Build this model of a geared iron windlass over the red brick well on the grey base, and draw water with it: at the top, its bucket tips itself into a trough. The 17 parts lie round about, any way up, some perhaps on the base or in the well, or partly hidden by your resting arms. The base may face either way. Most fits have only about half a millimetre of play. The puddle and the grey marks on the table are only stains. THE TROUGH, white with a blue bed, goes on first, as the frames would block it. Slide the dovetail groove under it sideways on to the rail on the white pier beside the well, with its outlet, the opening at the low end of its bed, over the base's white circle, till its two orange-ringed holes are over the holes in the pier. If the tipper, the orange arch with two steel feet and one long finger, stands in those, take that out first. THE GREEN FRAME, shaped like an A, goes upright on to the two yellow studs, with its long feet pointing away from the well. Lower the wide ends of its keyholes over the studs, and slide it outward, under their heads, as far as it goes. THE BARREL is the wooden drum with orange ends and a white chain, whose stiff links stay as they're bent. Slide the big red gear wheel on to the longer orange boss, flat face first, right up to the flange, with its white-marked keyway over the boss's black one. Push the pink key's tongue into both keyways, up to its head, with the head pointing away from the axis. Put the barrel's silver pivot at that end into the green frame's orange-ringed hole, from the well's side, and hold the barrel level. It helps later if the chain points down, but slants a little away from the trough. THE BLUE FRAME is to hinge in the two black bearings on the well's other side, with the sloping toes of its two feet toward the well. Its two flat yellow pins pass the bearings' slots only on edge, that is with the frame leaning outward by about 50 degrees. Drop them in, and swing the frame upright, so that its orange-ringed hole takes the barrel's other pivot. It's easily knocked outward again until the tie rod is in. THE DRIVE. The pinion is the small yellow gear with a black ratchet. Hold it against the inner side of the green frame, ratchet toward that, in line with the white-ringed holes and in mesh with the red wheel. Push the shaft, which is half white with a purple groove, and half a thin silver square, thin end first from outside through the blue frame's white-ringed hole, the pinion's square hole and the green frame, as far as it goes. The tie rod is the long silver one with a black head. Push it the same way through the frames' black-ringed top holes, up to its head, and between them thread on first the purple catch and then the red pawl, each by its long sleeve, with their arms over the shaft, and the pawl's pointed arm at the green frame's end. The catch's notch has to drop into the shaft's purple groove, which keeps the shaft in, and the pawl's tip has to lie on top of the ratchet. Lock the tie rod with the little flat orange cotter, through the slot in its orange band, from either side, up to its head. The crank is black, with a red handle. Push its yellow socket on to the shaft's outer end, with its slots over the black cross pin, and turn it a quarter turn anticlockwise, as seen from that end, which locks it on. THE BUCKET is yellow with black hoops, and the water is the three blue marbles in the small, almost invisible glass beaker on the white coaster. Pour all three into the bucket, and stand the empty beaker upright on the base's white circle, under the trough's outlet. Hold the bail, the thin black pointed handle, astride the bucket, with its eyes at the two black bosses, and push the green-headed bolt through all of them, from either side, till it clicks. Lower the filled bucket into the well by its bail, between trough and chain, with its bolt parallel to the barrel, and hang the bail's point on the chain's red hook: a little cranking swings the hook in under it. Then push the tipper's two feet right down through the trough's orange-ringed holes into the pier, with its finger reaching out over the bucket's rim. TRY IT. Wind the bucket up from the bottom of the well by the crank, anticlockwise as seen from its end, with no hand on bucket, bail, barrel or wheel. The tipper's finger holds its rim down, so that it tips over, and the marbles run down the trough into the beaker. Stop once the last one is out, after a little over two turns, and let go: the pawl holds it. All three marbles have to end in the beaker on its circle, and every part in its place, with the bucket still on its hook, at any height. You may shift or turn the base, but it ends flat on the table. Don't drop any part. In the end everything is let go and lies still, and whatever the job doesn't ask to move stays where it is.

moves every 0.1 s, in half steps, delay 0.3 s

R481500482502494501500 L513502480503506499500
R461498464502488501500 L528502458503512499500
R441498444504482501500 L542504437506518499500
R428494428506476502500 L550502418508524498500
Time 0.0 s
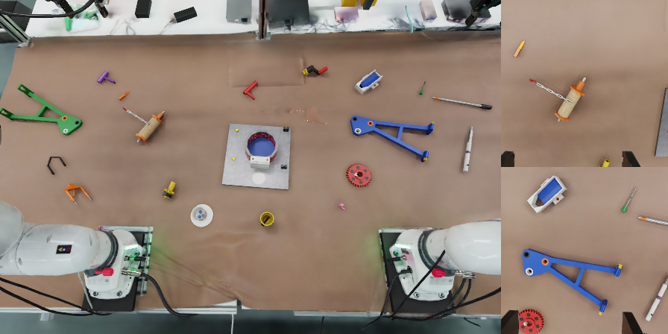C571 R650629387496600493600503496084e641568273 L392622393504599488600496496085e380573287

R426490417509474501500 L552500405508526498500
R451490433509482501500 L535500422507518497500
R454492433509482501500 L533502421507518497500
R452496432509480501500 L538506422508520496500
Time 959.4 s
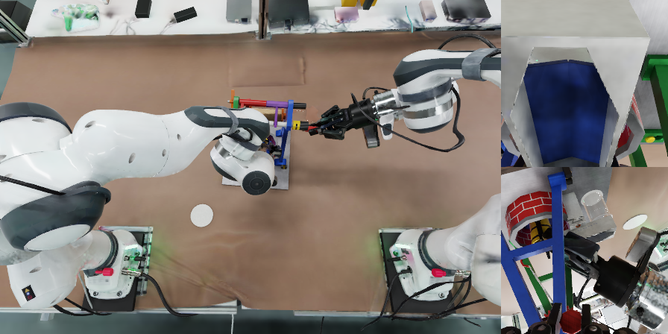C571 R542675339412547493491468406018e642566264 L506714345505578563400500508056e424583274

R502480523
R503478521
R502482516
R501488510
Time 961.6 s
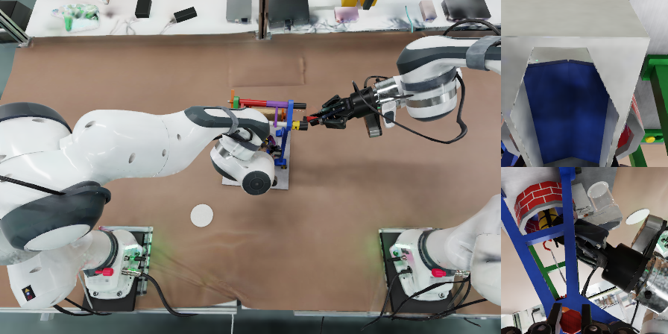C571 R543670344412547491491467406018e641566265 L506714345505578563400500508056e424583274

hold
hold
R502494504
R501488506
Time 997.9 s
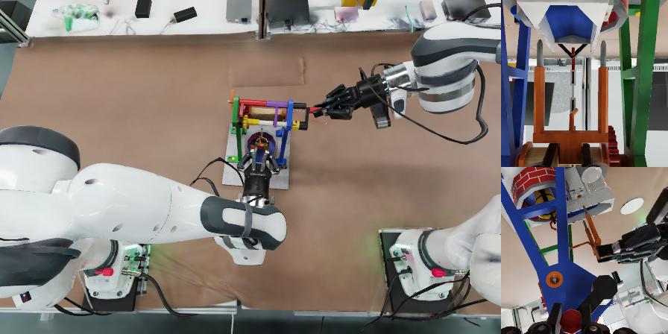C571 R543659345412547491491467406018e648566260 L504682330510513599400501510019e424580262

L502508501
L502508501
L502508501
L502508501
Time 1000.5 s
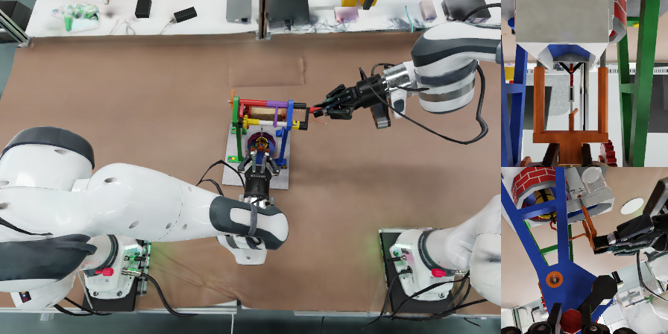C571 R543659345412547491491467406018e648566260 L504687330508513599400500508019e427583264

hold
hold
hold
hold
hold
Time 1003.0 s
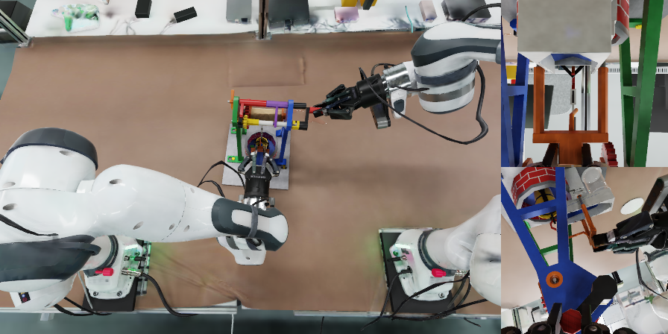C571 R543659345412547491491467406018e648566260 L504688330509512599400501509019e428583264

L502504501
L502504501
L502504501
L503504499
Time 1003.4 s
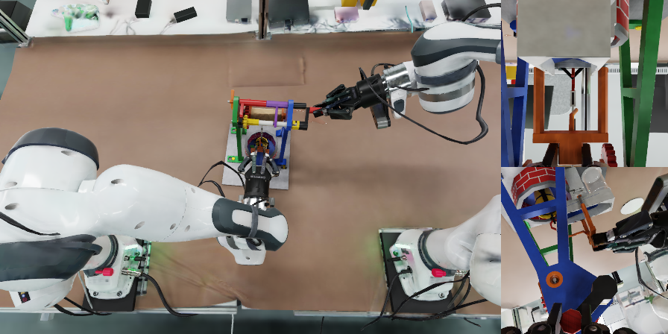C571 R543659345412547491491467406018e648566260 L504689330509512599400501509019e429584264

hold
hold
hold
hold
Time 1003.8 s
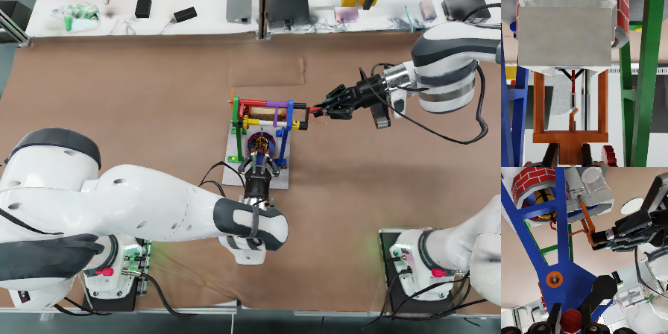C571 R543659345412547491491467406018e648566260 L504689330509512599400501509019e429584264

hold
L500500500
L500502500
L500504500
L500506500
L500506500
L500506500
L500506500
L500506500
L500508500
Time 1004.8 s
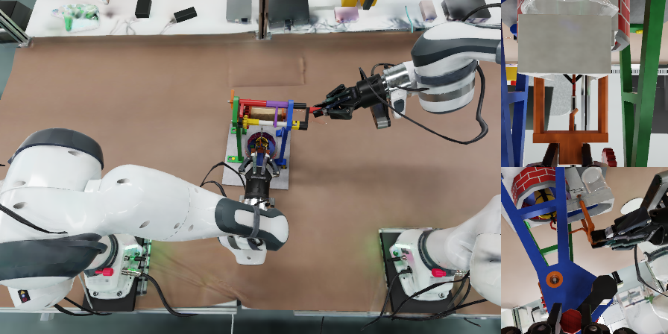C571 R543659345412547491491467406018e648566260 L504690330509512599400501509019e430585264

L500508500
L500508500
L500508500
L500504500
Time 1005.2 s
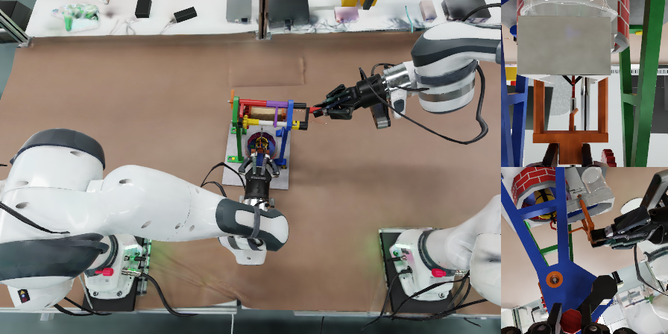C571 R543659345412547491491467406018e648566260 L504691330509512599400501509019e430585264

hold
hold
hold
hold
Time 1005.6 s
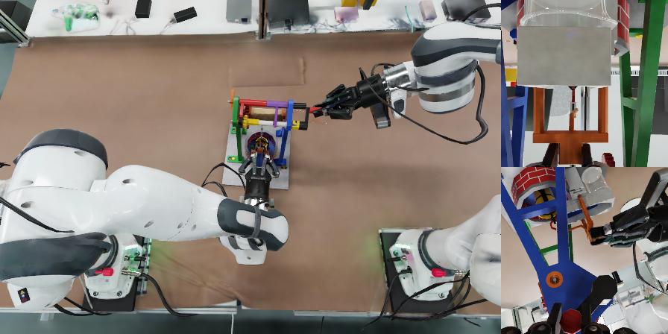C571 R543659345412547491491467406018e648566260 L504692330509512599400501509019e431586264

L500500500
L500502500
L500504500
L500506500
L500506500
L500508500
L500508500
L500508500
L500506500
L500506500
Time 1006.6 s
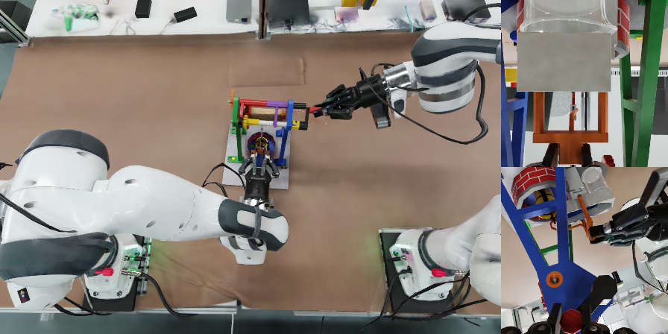C571 R543659345412547491491467406018e648566260 L504693330509512599400501509019e431586265

L500506500
L500506500
L500506500
L500508500
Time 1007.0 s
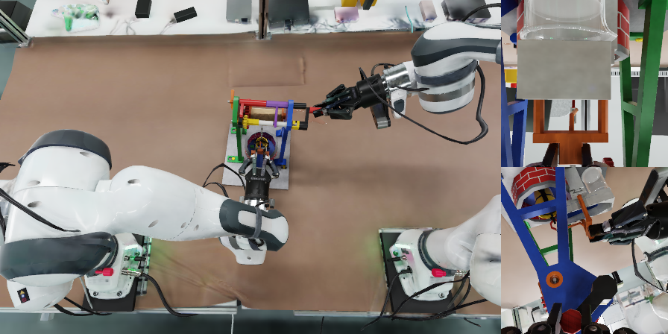C571 R543659345412547491491467406018e648566260 L504694330509512599400501509019e432587265

L500508500
L500508500
L500508500
L500508500
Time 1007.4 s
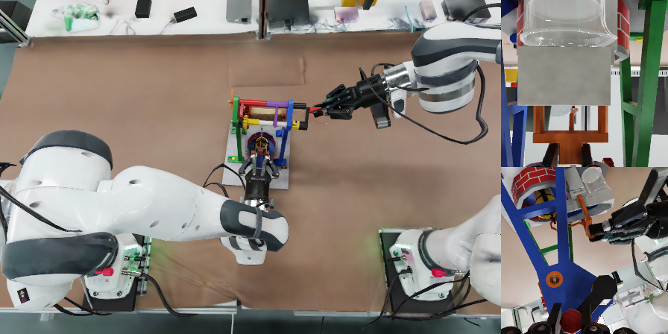C571 R543659345412547491491467406018e648566260 L504694330509511599400501509019e432587265

L500508500
L500508500
L500508500
L500508500
L500508500
L500508500
L500508500
L500508500
L500508500
L500504500
L500502500
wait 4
L500502500497502501516
L500502500497502501516
L500502500497502501516
L499496502500500500509
L497496501
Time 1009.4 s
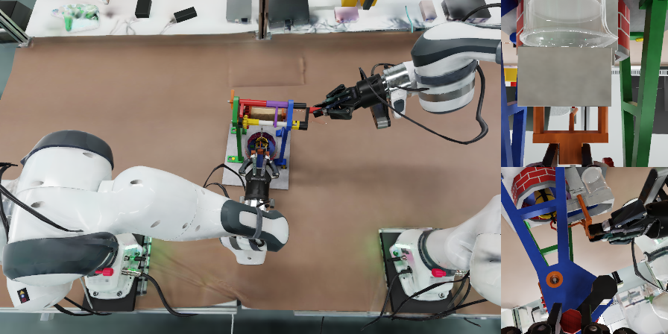C571 R543659345412547491491467406018e648566260 L504694330509511599400501509019e432587265

L498496499
L498494499
L498494499
L498494499
L498494499
L498494499
L498494499
L498494499
L498494499
L498496499
L498494499
L498494499
L498496499
L498496499
L498494499
L498496499
L498496499
L498496499
L498494499
L496492488
L496490478
L495488465
L493486457499500502500
L487484448489498502500
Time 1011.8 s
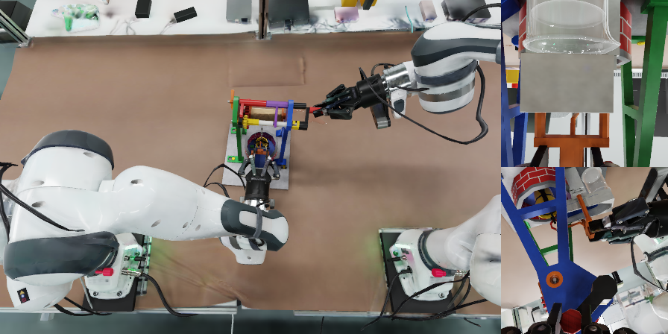C571 R543659345412547491491467406018e648566260 L504695330510512599400502509035e432587265

L479480445481496504500
L477472444472496505500
L475460444469496506500
L472452445468496505500
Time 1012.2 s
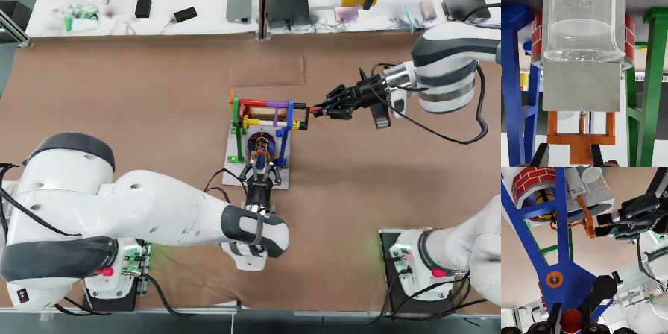C571 R543659345412547491491467406018e648566260 L506696325511515598401502511035e432587264

L469450446468496505500
L465452448469498506500
L466456453472498505500
L466462461478498504500
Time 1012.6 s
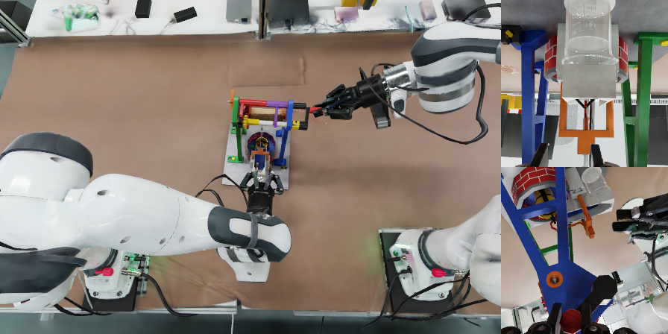C571 R543659345412547491491467406018e648566260 L506694316510530595401502510035e426581261

L469470474485496504500
L470476480488496504500
L472482481488496504500
L472484481488496504500
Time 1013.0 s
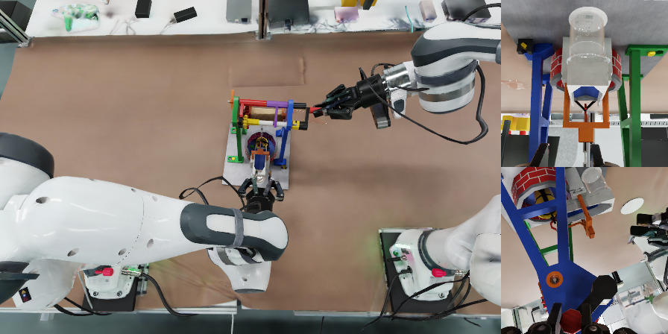C571 R543659345412547491491467406018e648566260 L506689309511543590401503510035e417575257

L473480482489496505500
L473476482489496505500
L475476481489496505500
L475478483491496503500
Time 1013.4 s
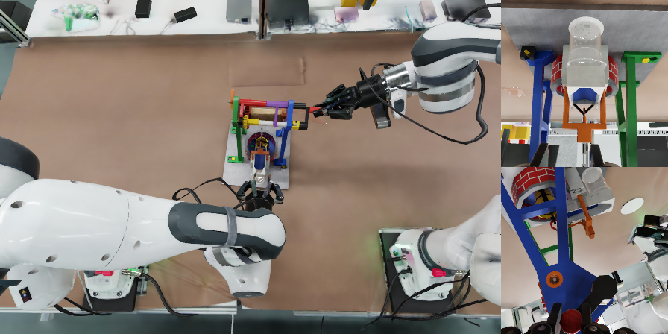C571 R543659345412547491491467406018e648566260 L505689306510547587401503510035e414573256

L475480491493498503500
L474484495
L475486498
L474488499
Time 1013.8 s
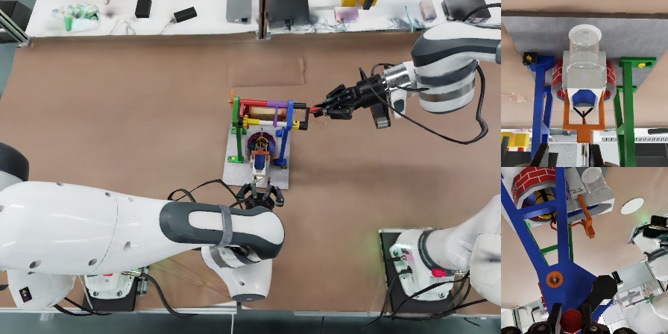C571 R543659345412547491491467406018e648566260 L505687303510552585401502510035e412571255

L477488499
L477488499
L477486499
L477486499
